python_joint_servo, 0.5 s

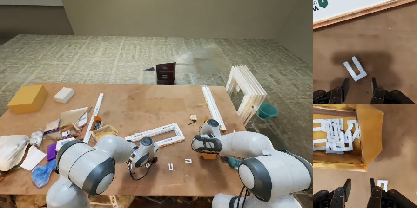R joints -30 1 33 -149 -1 150 100, 443 -322 114, 1 0 -100, -99 10 -1, 38. L joints -22 14 -14 -146 8 159 -45, 359 74 45, 0 -1 -100, 2 -100 1, 44. Camera -49 50 1151, 69 -4 -73, -3 -100 2
right.servo_j([-0.522, 0.014, 0.582, -2.592, -0.016, 2.613, 1.740])
right.gripper.move(0.038)
left.servo_j([-0.380, 0.237, -0.244, -2.549, 0.136, 2.778, -0.783])
left.gripper.move(0.044)

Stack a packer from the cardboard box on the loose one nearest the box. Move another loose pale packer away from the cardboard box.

right.servo_j([-0.567, 0.070, 0.532, -2.488, -0.054, 2.544, 1.645])
left.servo_j([-0.503, 0.338, -0.245, -2.397, 0.181, 2.716, -0.938])
